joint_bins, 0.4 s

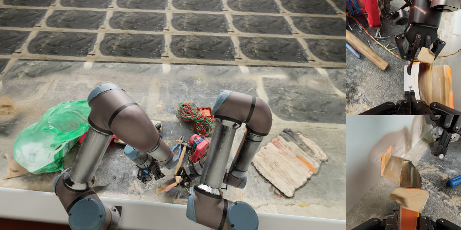R joints 73 -27 142 -167 -53 38, 243 -52 91, -29 71 -64, 93 37 0, 27. L joints 44 -49 123 0 115 19, 262 35 170, -13 -47 -87, -91 -29 29, 2. Camera -93 -15 1308, 57 -1 -82, 1 -100 2

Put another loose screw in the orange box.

128 128 128 128 128 128 0 128 128 128 129 128 129 0
